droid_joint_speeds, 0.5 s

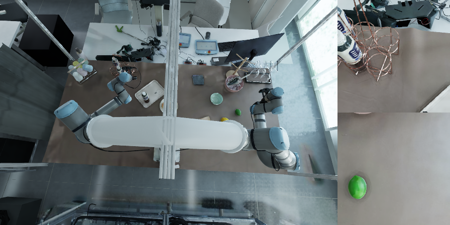R joints 93 -103 107 -94 127 -12, 394 -856 255, 2 -14 -99, 17 -98 14, 88. L joints -54 -111 -106 -101 -101 -59, 629 381 251, 47 7 -88, 13 -99 -1, 59. Camera -142 -11 1583, 31 0 -95, 4 -100 1

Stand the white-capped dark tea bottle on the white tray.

[0.00, 0.00, 0.00, 0.00, 0.00, 0.00, 0.00, -0.33, 0.06, 0.34, -0.44, -0.28, 0.33, 0.32]
